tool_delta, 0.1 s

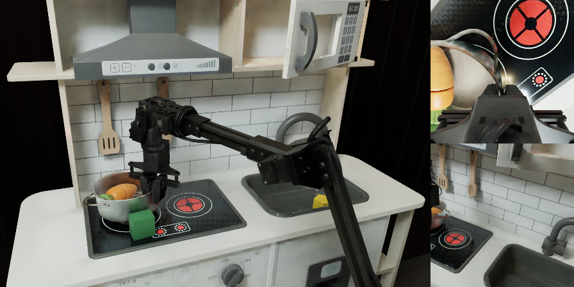R -99 334 565, 0 100 -1, 93 0 -38, 7. Camera 391, 1 38 92, 100 -3 0

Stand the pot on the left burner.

R500502509499500500493
